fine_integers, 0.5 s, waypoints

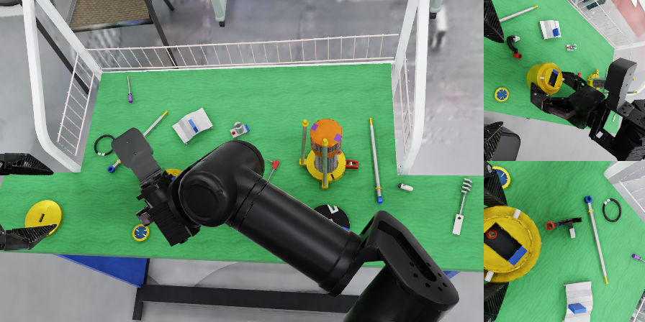R 427 95 60, 38 32 -87, 64 -77 0, 80. L 365 231 194, 26 -72 -64, -94 -34 -1, 94. Camera 160 -200 874, 38 19 -91, 10 -98 -16
42736,9520,6034,-27052,-9838,-7132,8023,36481,23069,19376,20287,-14270,9502,9400

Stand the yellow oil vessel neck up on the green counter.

41732,7549,7629,-26927,-9481,-6501,3867,36660,20388,18422,20774,-13862,9437,5438
